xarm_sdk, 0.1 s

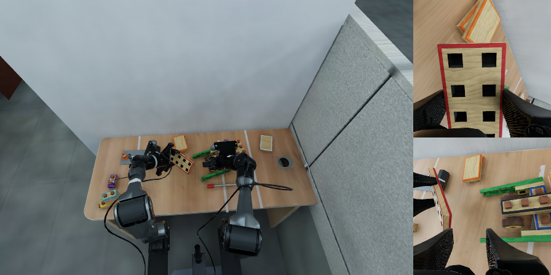R 264 -83 183, 44 49 -75, 28 -87 -40, 39. L 328 90 120, 50 -52 -69, 55 -42 72, 63. Camera -173 -37 1026, 56 -3 -83, -4 -100 0
right.set_servo_cartesian([264.0, -82.6, 183.2, -152.2, -31.6, 2.5])
right.set_gripper_position(332)
left.set_servo_cartesian([327.7, 90.5, 119.9, 133.9, 4.5, 47.8])
left.set_gripper_position(539)

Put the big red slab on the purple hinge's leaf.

right.set_servo_cartesian([277.2, -16.5, 185.4, -138.6, -37.0, 7.8])
right.set_gripper_position(327)
left.set_servo_cartesian([346.5, 84.4, 144.4, 123.3, -0.5, 38.4])
left.set_gripper_position(192)
